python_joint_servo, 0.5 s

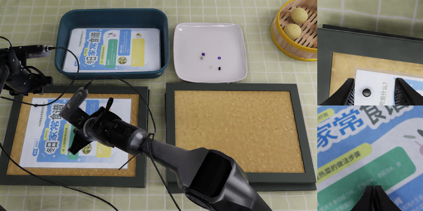R joints 59 137 -111 -1 37 1, 294 220 43, 26 48 -84, 87 -49 -1, 0. L joints 7 106 -78 1 54 0, 398 359 83, 19 5 -98, 12 -99 -3, 34. Camera 3 -7 866, 41 1 -91, 2 -100 0
right.servo_j([1.031, 2.385, -1.940, -0.014, 0.639, 0.014])
right.gripper.move(0.000)
left.servo_j([0.120, 1.845, -1.367, 0.013, 0.949, 0.008])
left.gripper.move(0.034)

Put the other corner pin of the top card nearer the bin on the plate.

right.servo_j([1.034, 2.390, -1.910, -0.027, 0.612, 0.026])
left.servo_j([0.148, 1.873, -1.337, -0.001, 0.994, -0.003])
left.gripper.move(0.035)
